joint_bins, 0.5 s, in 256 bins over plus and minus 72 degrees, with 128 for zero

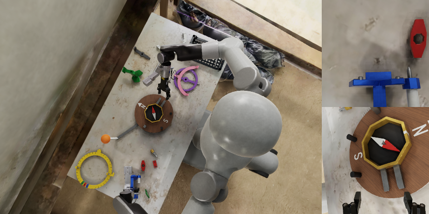R joints 37 41 -53 -77 24 43 69, 350 -110 99, -24 66 -71, 80 -28 -53, 69. L joints -53 80 93 -87 -21 28 -43, 284 488 51, 1 0 -100, -88 -47 -1, 39. Camera 256 127 1434, 6 -12 -99, -91 -42 0

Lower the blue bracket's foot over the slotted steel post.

128 128 128 128 128 128 128 255 128 127 128 129 127 128 128 0
